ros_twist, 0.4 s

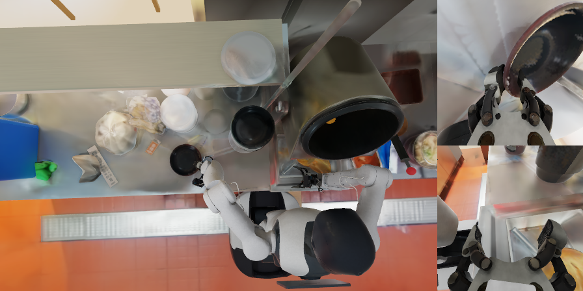R 262 -49 73, 12 94 -33, 99 -12 0, 121. L 351 528 43, 11 38 -92, 37 84 39, 24. Camera 367 400 1579, 7 0 -100, -3 -100 0

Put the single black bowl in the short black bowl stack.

right_twist: {linear: {x: 0.000, y: 0.000, z: 0.000}, angular: {x: 0.00, y: 0.00, z: 0.00}}
right_gripper: {position: 0.121}
left_twist: {linear: {x: 0.000, y: 0.001, z: 0.000}, angular: {x: 0.00, y: 0.00, z: 0.00}}
left_gripper: {position: 0.000}
